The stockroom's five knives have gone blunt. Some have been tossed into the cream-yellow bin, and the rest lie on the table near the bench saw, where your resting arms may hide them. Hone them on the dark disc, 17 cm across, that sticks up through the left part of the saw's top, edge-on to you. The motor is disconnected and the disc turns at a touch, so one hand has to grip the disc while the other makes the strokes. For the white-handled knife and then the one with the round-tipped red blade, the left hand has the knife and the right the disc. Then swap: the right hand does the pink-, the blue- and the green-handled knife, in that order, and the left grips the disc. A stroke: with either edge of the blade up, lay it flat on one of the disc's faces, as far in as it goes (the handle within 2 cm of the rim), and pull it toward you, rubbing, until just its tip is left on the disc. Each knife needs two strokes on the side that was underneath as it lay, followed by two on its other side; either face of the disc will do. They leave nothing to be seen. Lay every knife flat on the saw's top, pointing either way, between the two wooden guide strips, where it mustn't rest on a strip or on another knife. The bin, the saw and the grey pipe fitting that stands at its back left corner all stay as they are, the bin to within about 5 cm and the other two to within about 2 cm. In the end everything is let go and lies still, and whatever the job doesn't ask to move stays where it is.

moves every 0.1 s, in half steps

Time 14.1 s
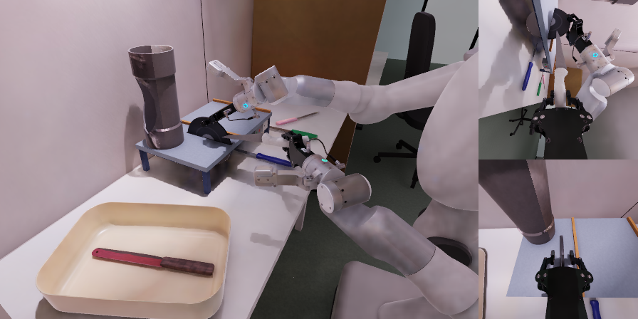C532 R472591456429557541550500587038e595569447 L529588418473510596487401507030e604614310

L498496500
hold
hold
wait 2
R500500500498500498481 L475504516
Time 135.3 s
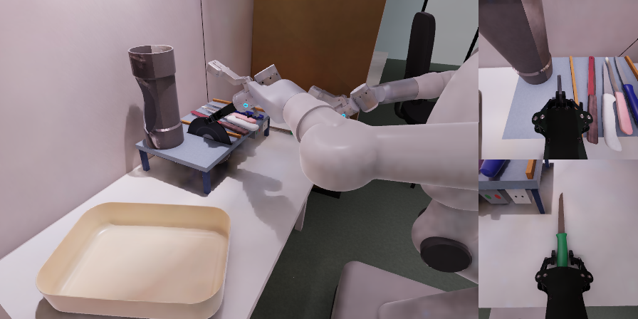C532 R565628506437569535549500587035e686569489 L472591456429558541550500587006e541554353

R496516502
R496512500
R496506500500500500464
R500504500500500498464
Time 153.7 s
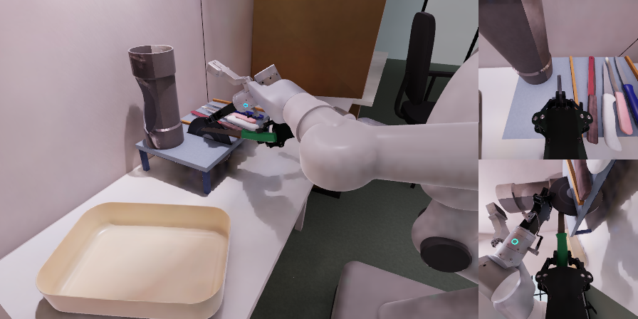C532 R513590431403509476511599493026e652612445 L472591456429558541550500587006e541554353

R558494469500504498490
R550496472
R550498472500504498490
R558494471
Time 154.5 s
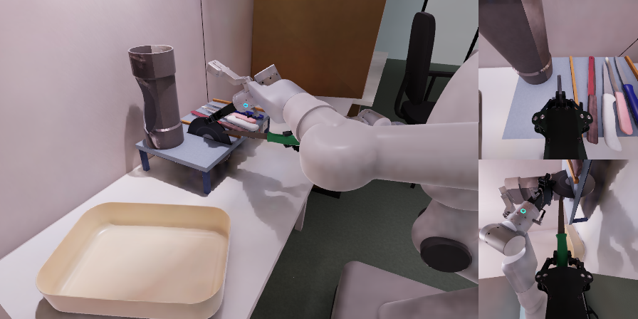C532 R530588421402510482512599493026e668613439 L472591456429558541550500587006e541554353

R525498484
R523498484
R523498482500498498490
R519498486
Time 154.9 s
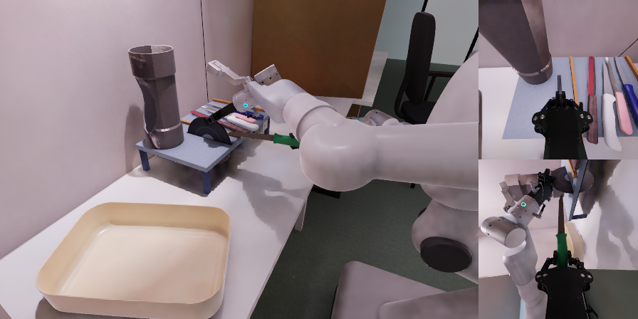C532 R534587418402511481512599493026e672612438 L472591456429558541550500587006e541554353

R517498488
R515500489500498500490
R515500489
R513498489
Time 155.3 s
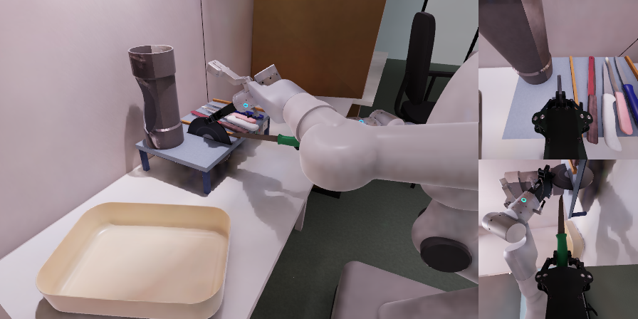C532 R537587416403511481512599494026e674612437 L472591456429558541550500587006e541554353

R513498491
R508498495
R504498498
hold
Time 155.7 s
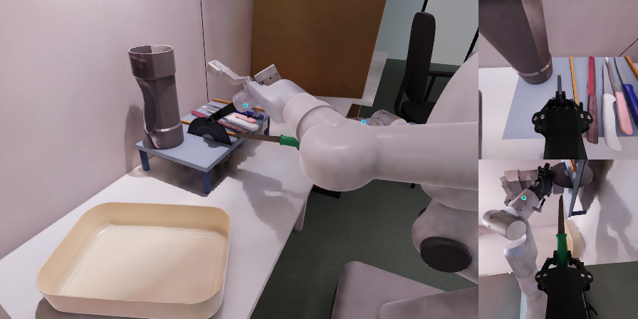C532 R538587415403511481512599494026e675612437 L472591456429558541550500587006e541554353

hold
L500500500500500500532
L500500500500500500532
L500500500500500500526
L500500500500500500508
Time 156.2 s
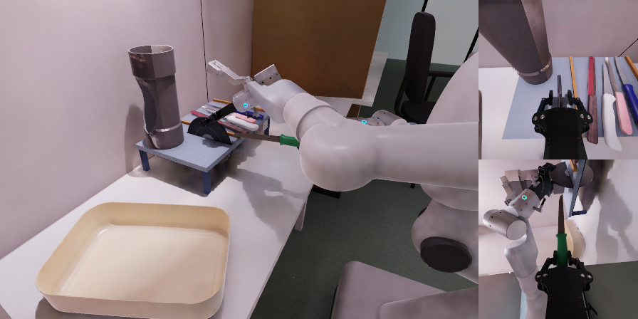C532 R538587415403511480512599494026e675612437 L472591456429558541550500587036e541554353

hold
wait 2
L506490497
L510482495
R500498502504496502490 L517466482
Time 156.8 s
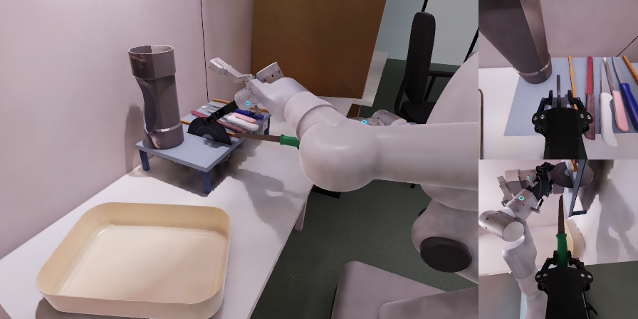C532 R538587414403511480512599494026e675612438 L474588455429558541550500586037e541553352

R500494504508494503490 L524454472
R497488516518494504490 L522452454
R494486521527494506490 L519460442
R494488519523496506490 L508476451
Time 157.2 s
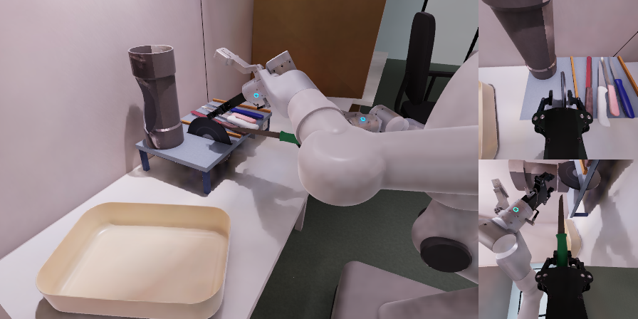C532 R538585417403511477510599507026e674611444 L479580447429558541550500586037e538552342

R490492529522498502490 L508480449
R488494541528498502490 L511482437
R487494539524500502490 L505486445
R482500548528502498490 L504492459
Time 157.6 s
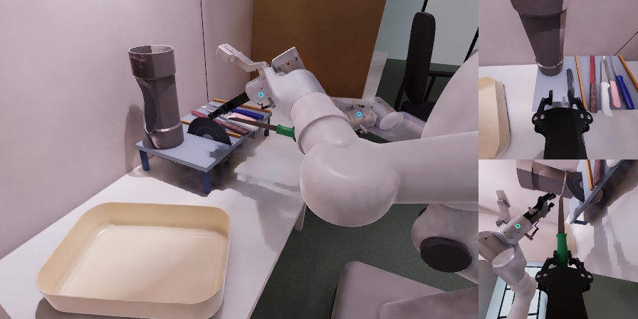C532 R536585423404514478509597524026e671609451 L481576437429557541550500586037e536552333

R477504564534504493490 L505494465
R482496550524504498490 L502498476e496482474
R482500550522504496490 L499502490e497480488
R479510560525504490490 L498498496
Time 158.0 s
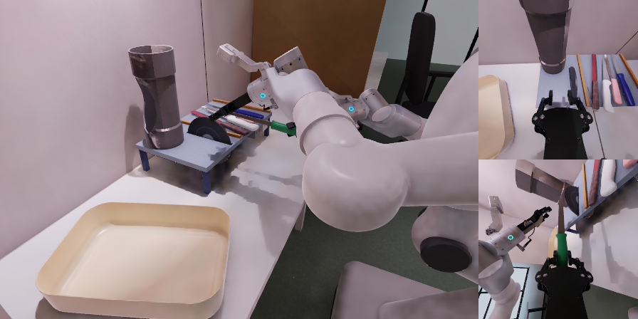C532 R533586433404523483514590541026e667607458 L481576434429558541550500586037e535550329

R481504560521506492490
R481502558521506492490
R480512568525506488490
R481506564523506490490 Le498482496
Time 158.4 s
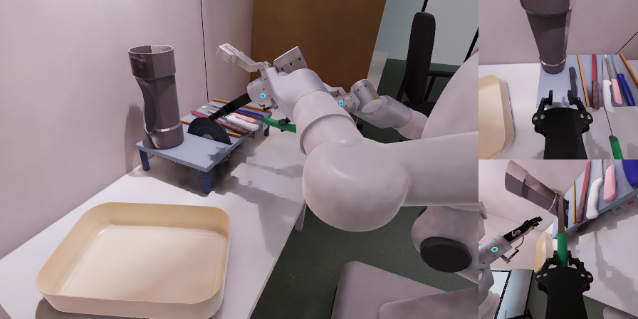C532 R530588444406532491522581554026e661604464 L481576434429558541550500586037e535549329

R483506564521506490490 Le498480496
R482510570523506486490 L496494498
R483508564521506488490
R483502564521506488490
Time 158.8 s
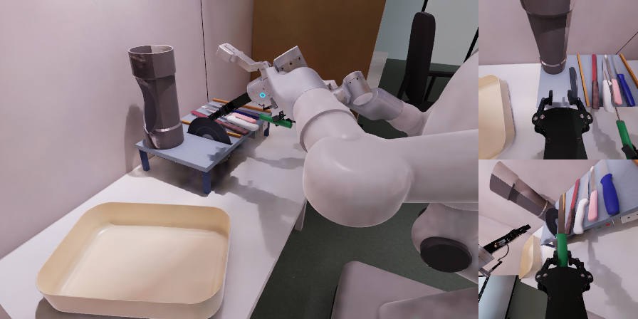C532 R527591456409541500531570565026e657600470 L481575434429558541550500587037e535547329

R484510570523506484490
R483504564521506488490
R485502564521504488490 Le500478498
R486506569523504484490 Le500478498
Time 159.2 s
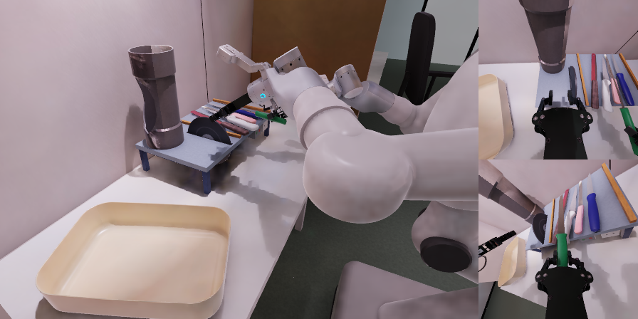C532 R524593469414550509539555574026e652596475 L481576434430558541550500586037e535546329

R486502565521504486490 L496496496
R485500564521504488490
R486502573525504484490
R488500565521504486490
